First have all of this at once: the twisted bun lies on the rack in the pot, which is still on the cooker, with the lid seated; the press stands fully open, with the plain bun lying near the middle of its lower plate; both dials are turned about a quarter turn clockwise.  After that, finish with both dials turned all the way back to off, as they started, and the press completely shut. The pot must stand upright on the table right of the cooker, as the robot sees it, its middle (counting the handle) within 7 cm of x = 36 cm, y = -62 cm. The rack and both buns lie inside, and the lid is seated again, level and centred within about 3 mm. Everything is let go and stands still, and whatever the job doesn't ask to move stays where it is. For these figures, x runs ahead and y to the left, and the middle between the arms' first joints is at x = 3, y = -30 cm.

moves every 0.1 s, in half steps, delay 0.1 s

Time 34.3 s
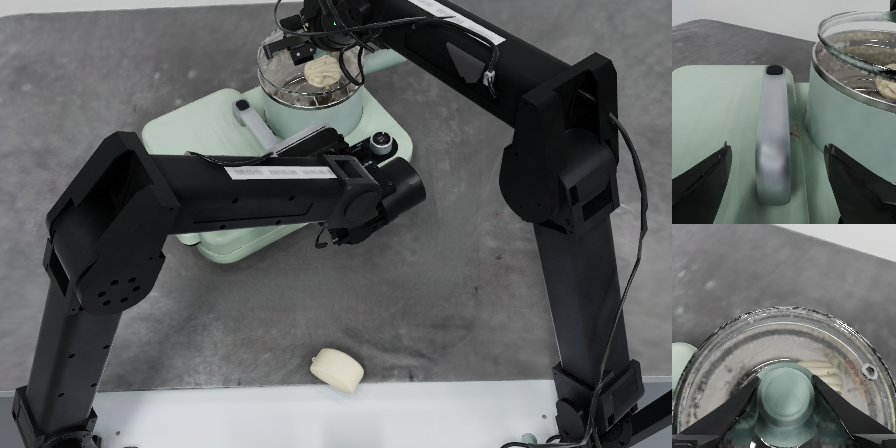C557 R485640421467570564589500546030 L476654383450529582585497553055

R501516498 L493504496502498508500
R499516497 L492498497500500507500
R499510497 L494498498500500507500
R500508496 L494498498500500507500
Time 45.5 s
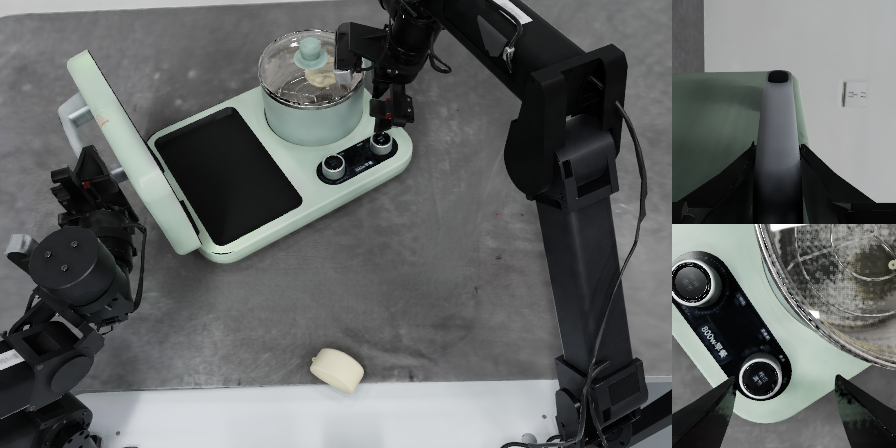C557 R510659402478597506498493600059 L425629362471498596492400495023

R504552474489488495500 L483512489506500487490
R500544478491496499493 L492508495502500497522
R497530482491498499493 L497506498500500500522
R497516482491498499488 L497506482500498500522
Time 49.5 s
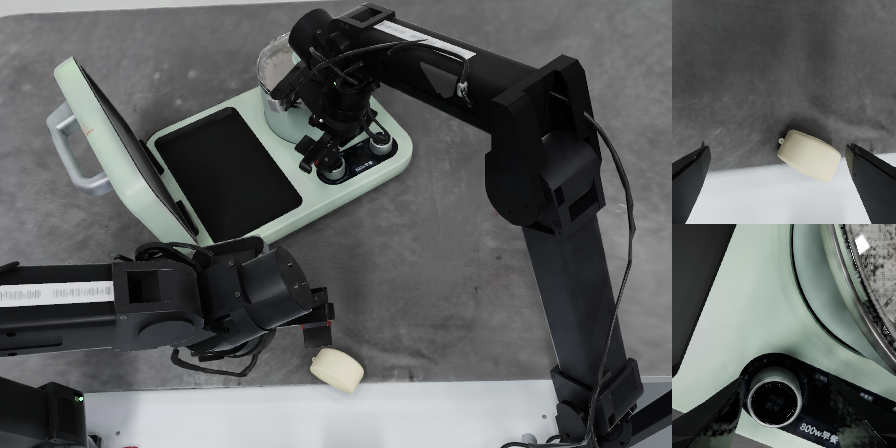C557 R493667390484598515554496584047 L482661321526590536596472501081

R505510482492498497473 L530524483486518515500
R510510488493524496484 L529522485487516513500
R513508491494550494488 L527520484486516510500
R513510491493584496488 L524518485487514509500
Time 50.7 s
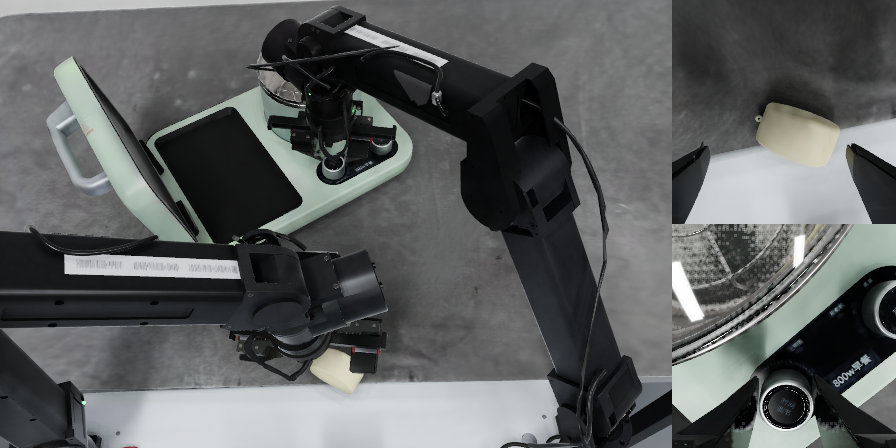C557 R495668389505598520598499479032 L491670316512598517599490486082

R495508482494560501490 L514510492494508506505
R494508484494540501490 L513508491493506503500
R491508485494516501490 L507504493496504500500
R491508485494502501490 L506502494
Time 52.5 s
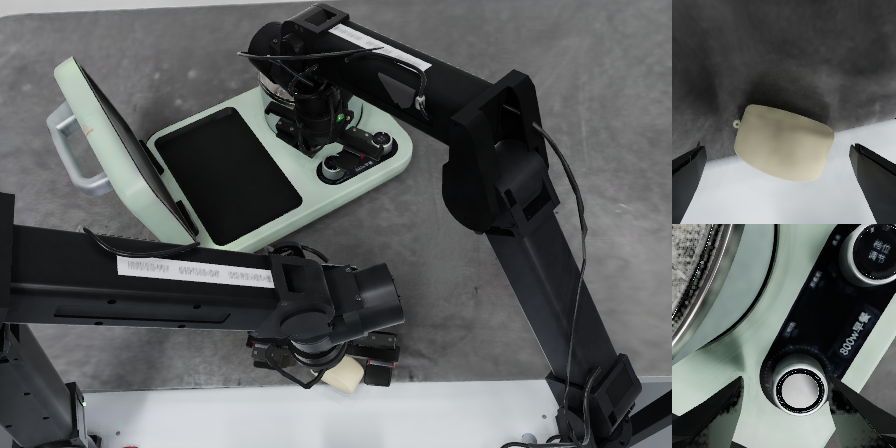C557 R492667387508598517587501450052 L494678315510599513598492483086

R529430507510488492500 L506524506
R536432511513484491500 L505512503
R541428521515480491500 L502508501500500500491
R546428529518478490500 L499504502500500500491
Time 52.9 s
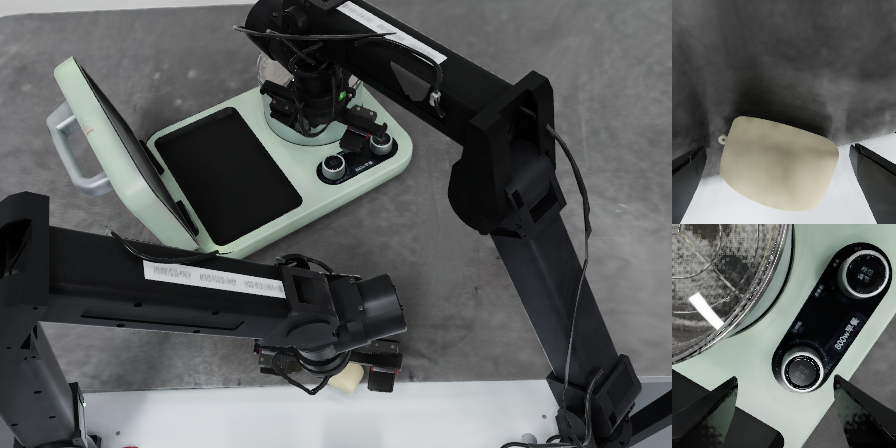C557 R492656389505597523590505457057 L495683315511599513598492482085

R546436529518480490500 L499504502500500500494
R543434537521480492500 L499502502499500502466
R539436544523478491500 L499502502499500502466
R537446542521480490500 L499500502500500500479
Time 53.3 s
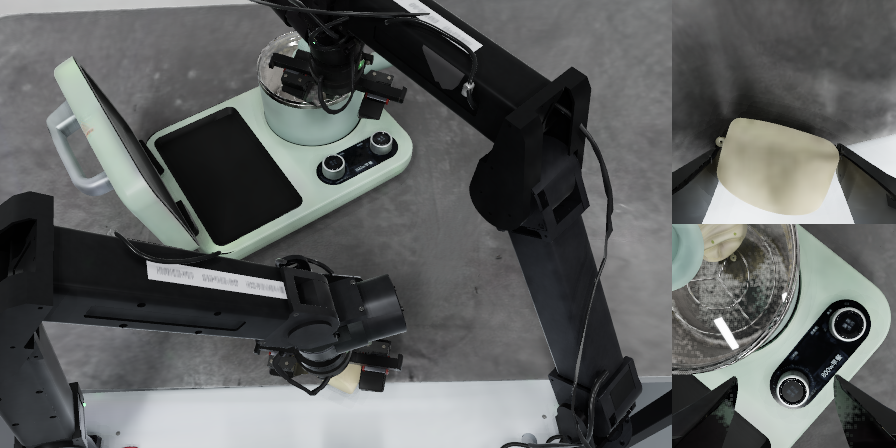C557 R497645395503594534595508470057 L495683315511599513598492482061

R534452536517482492500 L497484501500500500487
R533454533514484492500 L498466499502500501487
R528466523512490493500 L498446499500500500487
R521480508506496494500 L496444500
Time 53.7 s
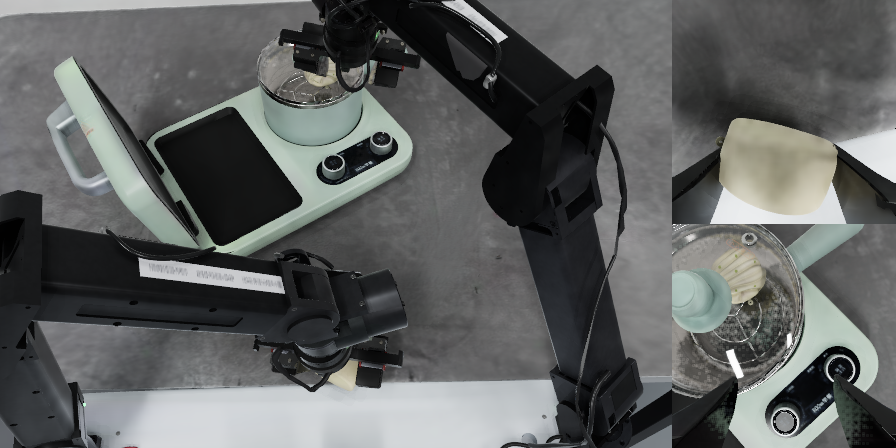C557 R500638402500590543598509482057 L495680315511599513598492482058

R517490499502500494500 L494450498
R518492497500502493500 L495460497
R518494497500502493500 L495468497
R517498499500502493500 L497478498
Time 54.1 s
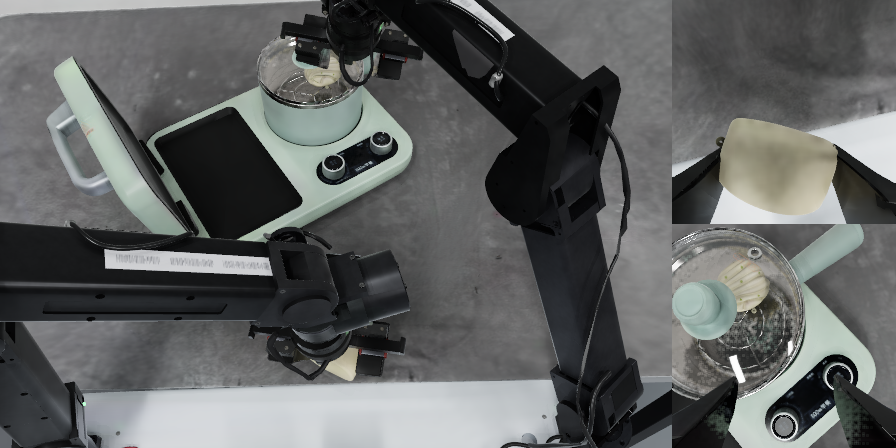C557 R500636402499589545598510484057 L495672315511599513598491482058

R513500499 L498480499
R510500499 L500480500
R507500500 L500480500
R504498500 L498480499
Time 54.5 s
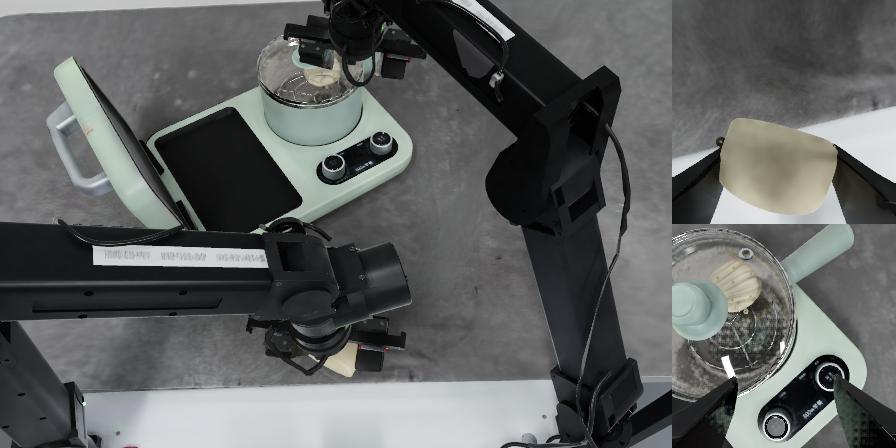C557 R502636402502589545598507483057 L495668315510599513598492482058

L498480499
L499482497
L499490497
L499494497
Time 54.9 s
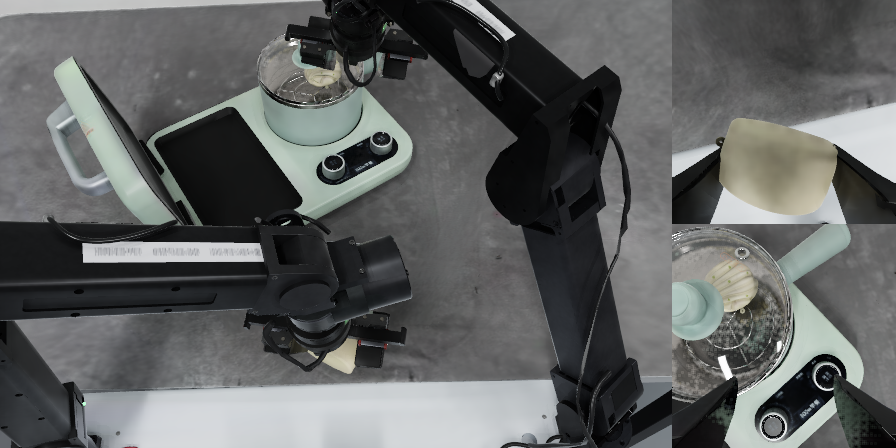C557 R502636402502590544598506483057 L495665315510599513598492482058

L501496498
L500496500
L501496498
L501496498
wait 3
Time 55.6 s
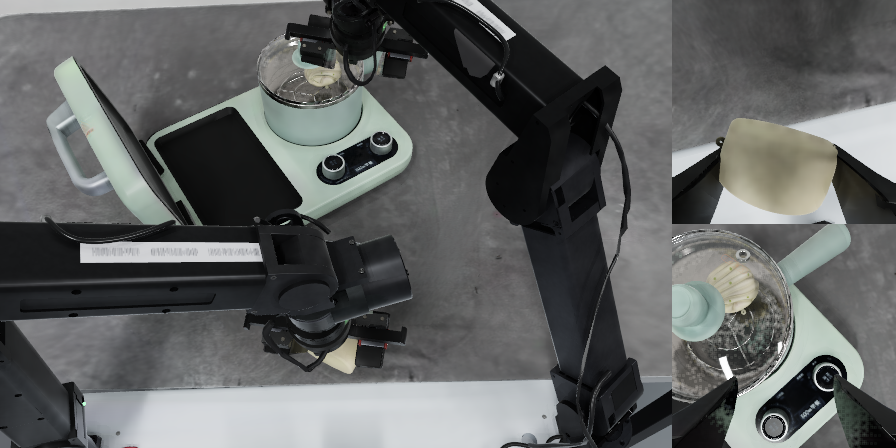C557 R502636402502589545598506483057 L495665315511599513598492483058

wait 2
L492498516502506501490
L483496530502512501490
L475494546501520503490
L467496555502524504490
L466496557502528504490
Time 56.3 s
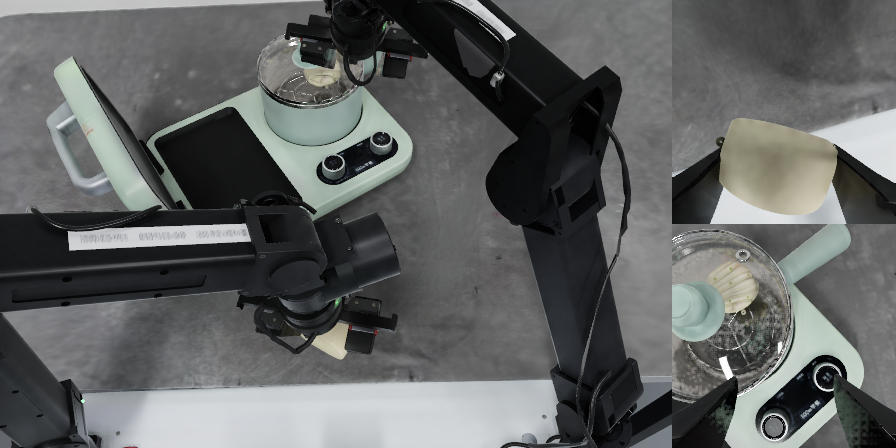C557 R502636402502589545598506483057 L492664321511599513597492476058

L469496556501530503490
L469496556501530503490
L469494556501530503490
L469494556502530501490
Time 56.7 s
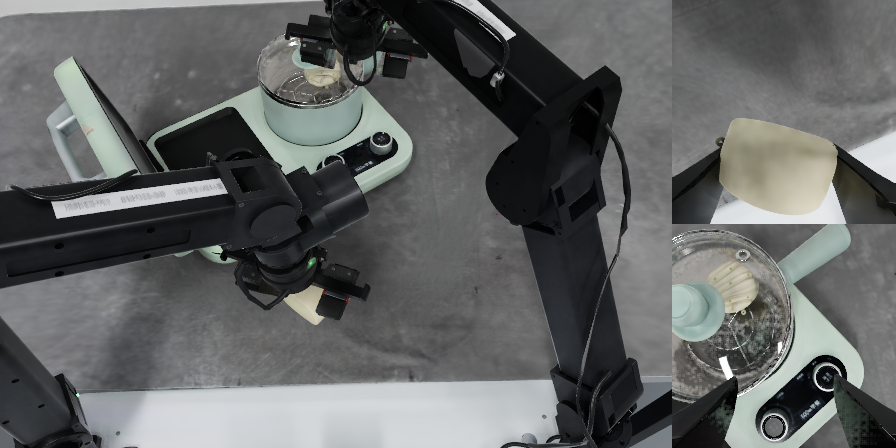C557 R502636402502589545598506483057 L486663332511599511592494461058

L469494556502530501490
L469494556501530503490
L472494556501532503490
L470498554501532503490
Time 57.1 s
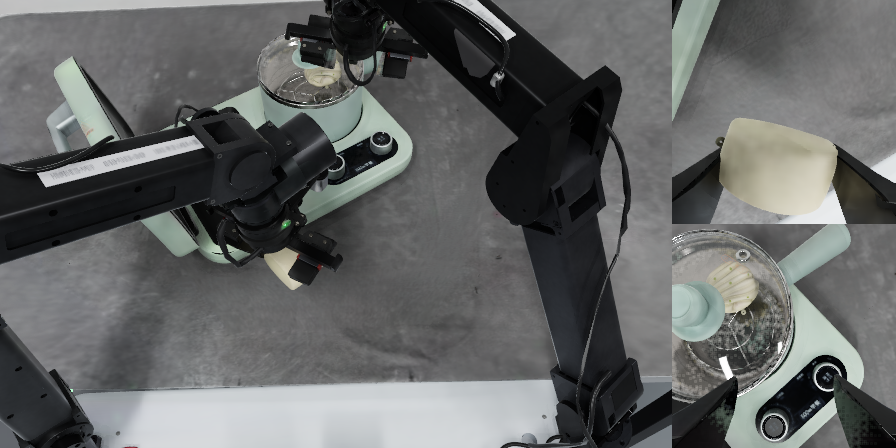C557 R502636402502589545598506483057 L480661343512599510585495447058

L470498554501530503490
L469498556502530501490
L470500554502530501490
L470500554499530502490
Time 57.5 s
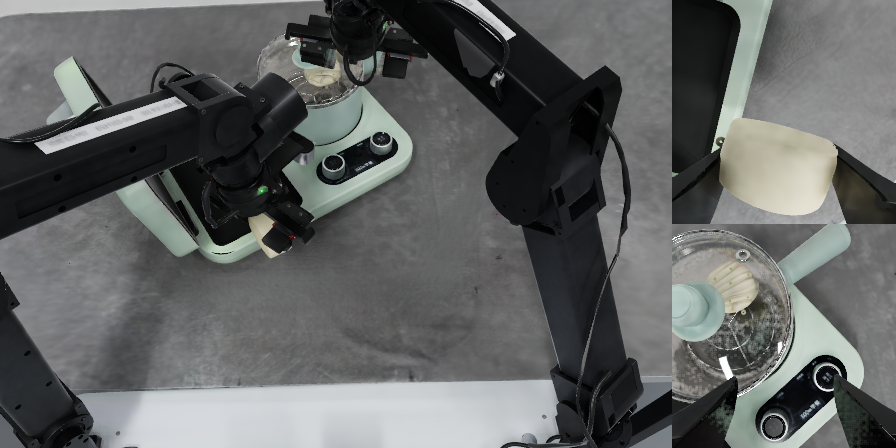C557 R502636402502589545598506483057 L474660353512599509575497434058

L472500556499530502490
L470502554500530500490
L469502552500530500490
L471504553500530500490
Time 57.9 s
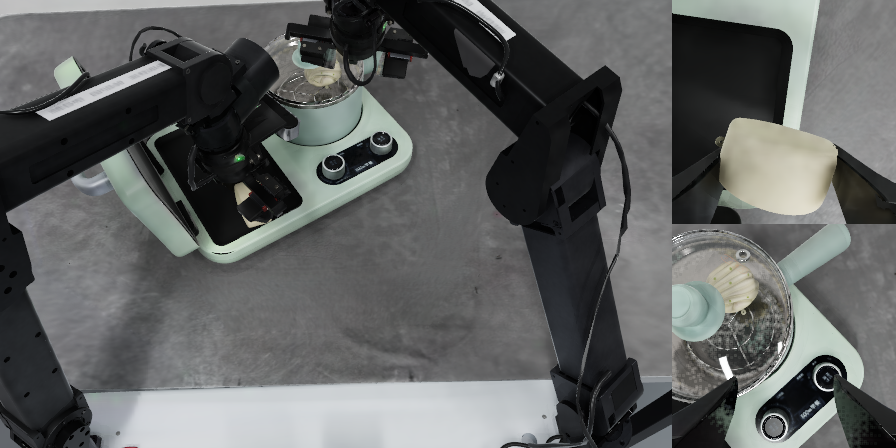C557 R502636402502589545598506483057 L468659364513599508564498423058

L471504553500530500490
L471508553500530500490
L469508552498530499490
L469510552498530499490
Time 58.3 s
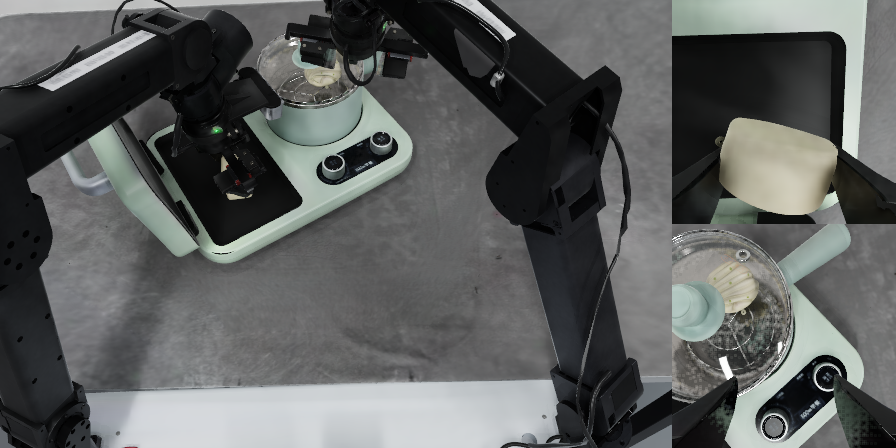C557 R502636402502589545598506483057 L461659375513599507550500414058

L468510551498530499490
L474520545498528499490
L478528538498526499490
L495542523498518499490
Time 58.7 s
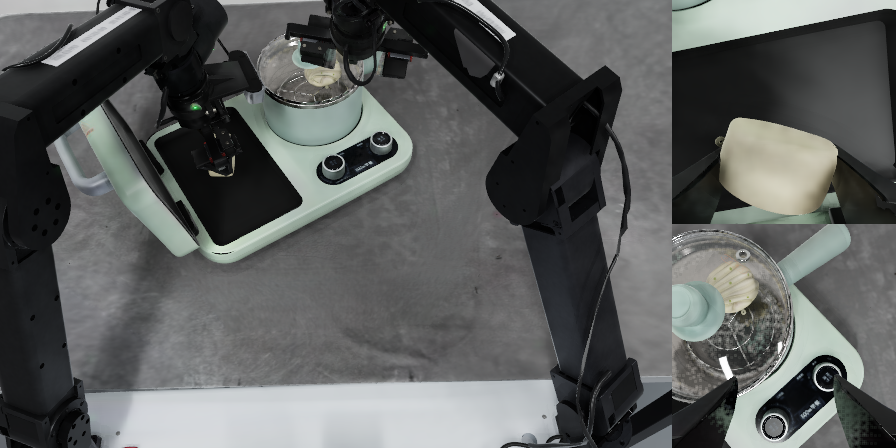C557 R502636402502589545598506483057 L455661385513599506536501407058

L508552510497510498490
L510548504
L509538501
L507522500
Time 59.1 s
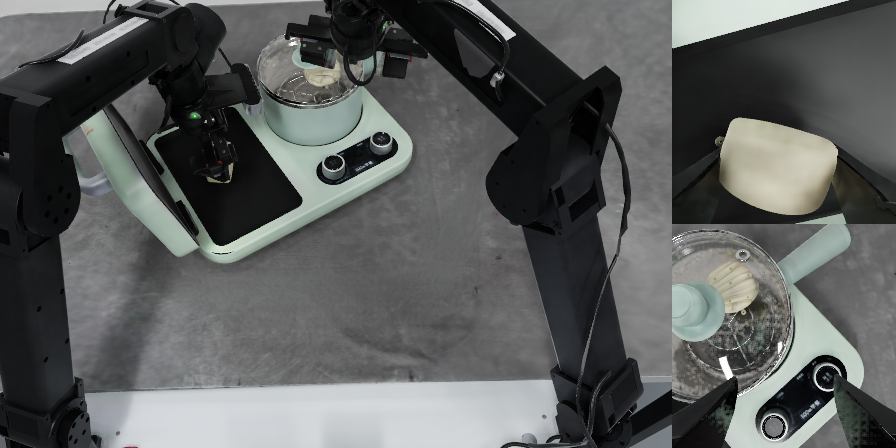C557 R502636402502589545598506483057 L453668387513599504532500405058

L507514500
L507510500499502497520
L506508499498502496520
L499492494498500496517
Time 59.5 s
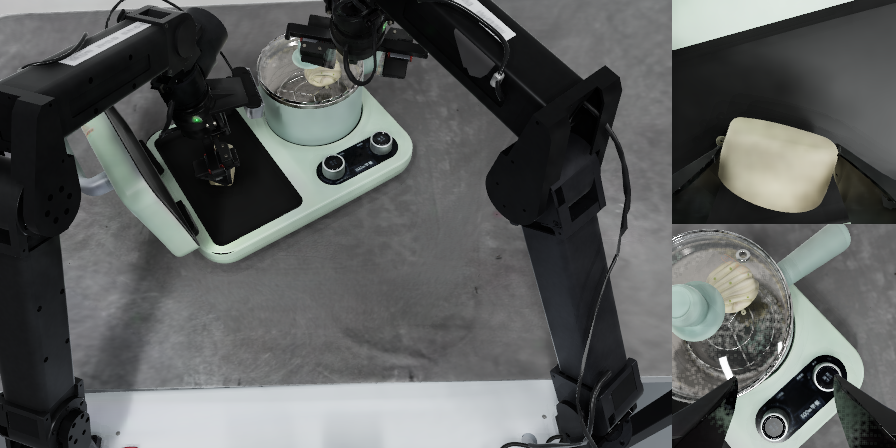C557 R502636402502589545598506483057 L454670388513599505532500405068

L491474492498500496505
L479450489499496497500
L471434486499492497500
L477456488499492497500
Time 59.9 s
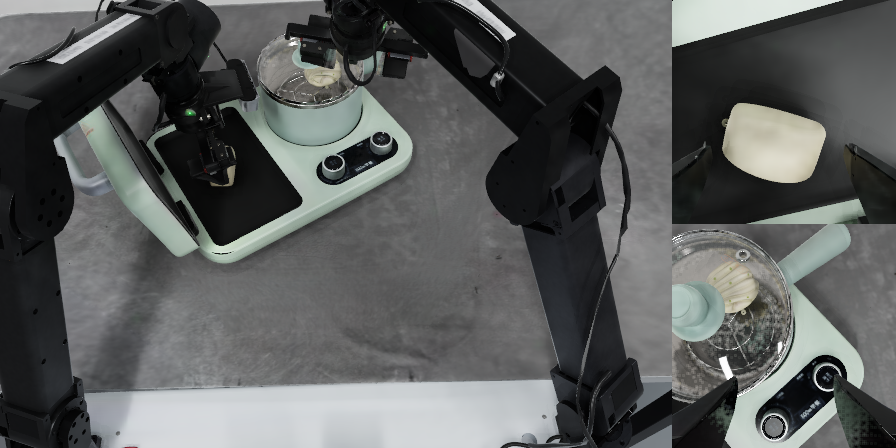C557 R502636402502589545598506483057 L452664387514599505533500406079

L494480491499480497500
L506494494500468496500
R491498511506490502500 L509494496502458494500
R480496520512480500500 L510492499505456496500
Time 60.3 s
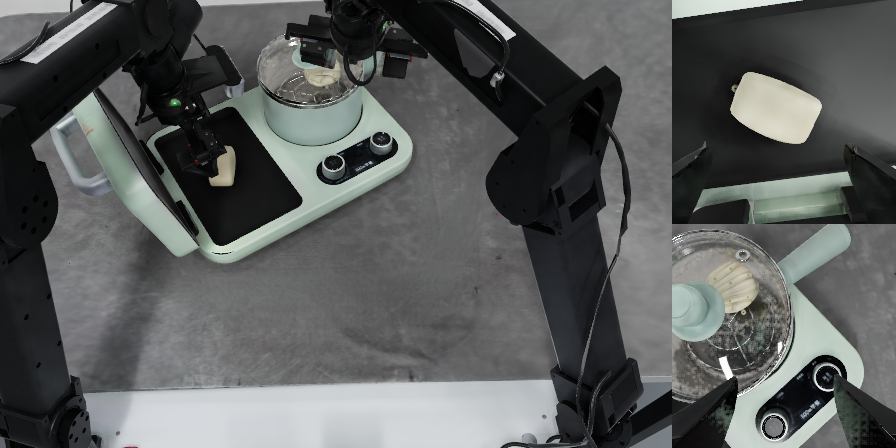C557 R502636402502589545598506484057 L450659385514599507546500411079

R469492530519470500500 L508494503505454496496
R463488536522464500500 L507496504505454496500
R460486536522464500500 L506498506506454494495
R459486535521464501500 L507498507506454494500
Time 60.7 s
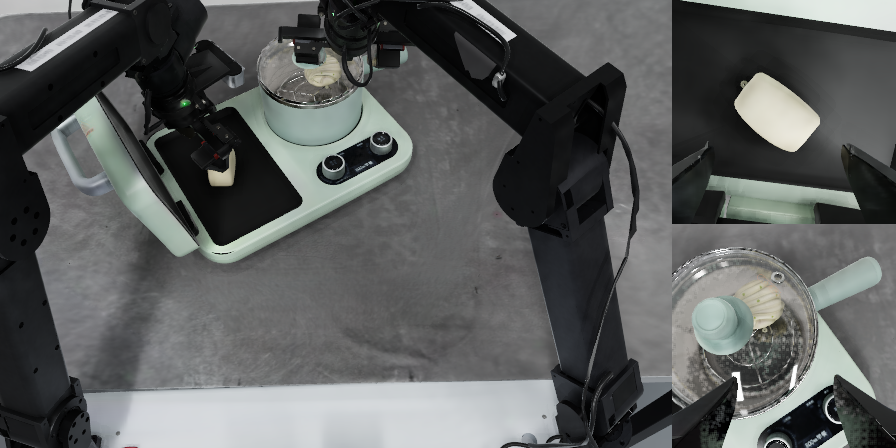C557 R498636408495584554600506501057 L451658385513598514568501427076

R462486530519466500500 L507498507507454497500
R465486530519468500500 L507500507507454497500
R467486526518470502500 L506500506507454497500
R469488526515472502500 L505500508508454495500
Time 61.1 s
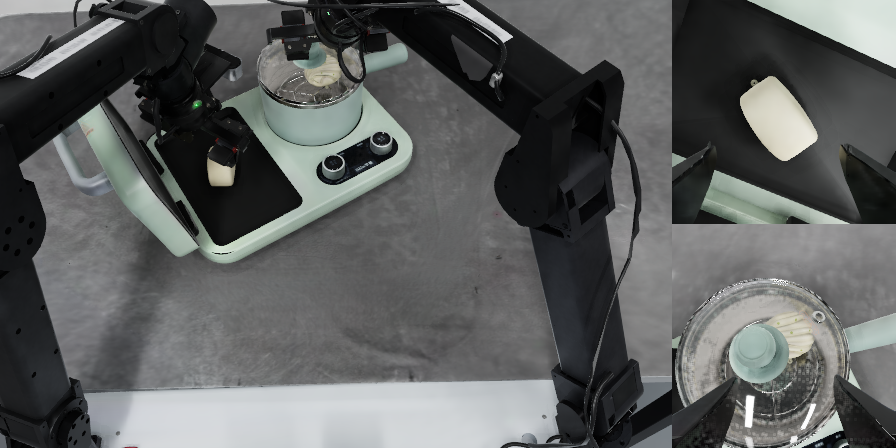C557 R492635413485578560598503520057 L452659386509598519585502448074

R472488522515474502500 L505500508508454495495
R472490522513476501500 L505500508508454495495
R472494518513478501500 L506500506508454495500
R475494517511480502500 L503500507507458497500
